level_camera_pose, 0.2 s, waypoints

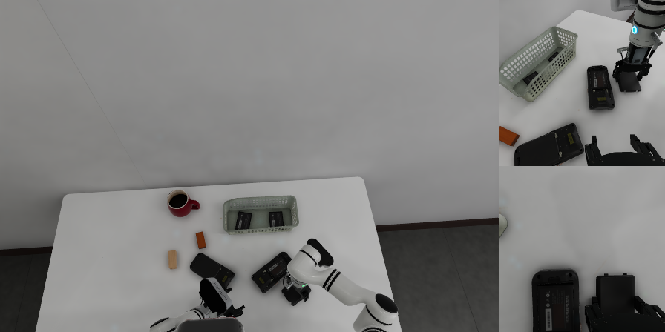R 159 1256 217, 4 100 -5, 61 -6 -79, 61. L -50 1175 170, 45 82 36, 62 0 -79, 61. Camera 1275, 0 87 49, 100 0 0
R540814304504600495561494421061 L488794293545582536562500421061

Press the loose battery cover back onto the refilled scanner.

R540814303504600496561495421062 L488794293545582536562500421062
